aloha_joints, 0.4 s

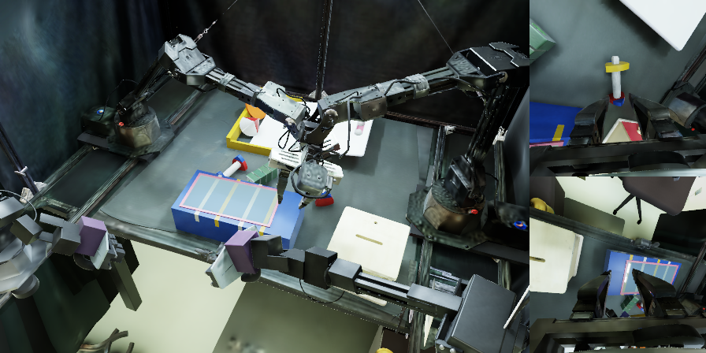R joints 28 0 12 11 59 -83, -233 -114 174, -29 18 -94, -27 93 27, 40. L joints -7 42 -34 16 69 -136, -34 -125 77, 22 -25 -94, 50 -80 33, 37. Camera -799 -279 800, 68 27 -68, 37 -93 0
[-0.128, 0.728, -0.588, 0.280, 1.198, -2.368, 0.59, 0.490, 0.005, 0.214, 0.188, 1.024, -1.446, 0.64]

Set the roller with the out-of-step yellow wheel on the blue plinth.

[-0.114, 0.793, -0.593, 0.296, 1.160, -2.376, 0.57, 0.490, 0.005, 0.214, 0.188, 1.023, -1.446, 0.64]
